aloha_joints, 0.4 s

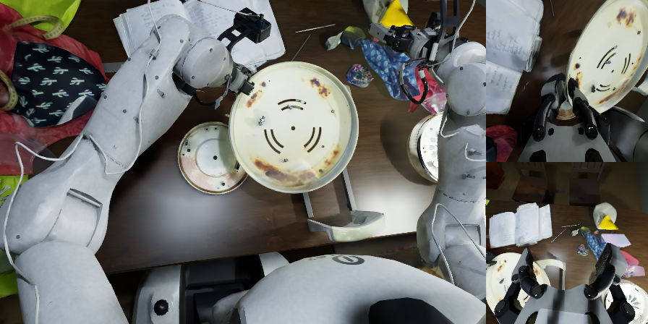R joints -52 -65 82 -113 -66 10 81, 560 -253 323, 82 10 -56, 14 -99 2, 120. L joints 36 -67 -44 -83 23 -5 -71, 492 26 171, 18 -58 -80, -70 -65 31, 4. Camera 158 205 858, 22 -22 -95, -6 -97 22
[0.622, -1.170, -0.773, -1.455, 0.406, -0.094, -1.233, 0.03, -0.908, -1.138, 1.424, -1.971, -1.149, 0.170, 1.412, 1.00]

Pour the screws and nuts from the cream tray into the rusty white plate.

[0.575, -1.139, -0.746, -1.305, 0.369, -0.331, -1.138, 0.00, -0.908, -1.138, 1.424, -1.971, -1.149, 0.170, 1.412, 1.00]
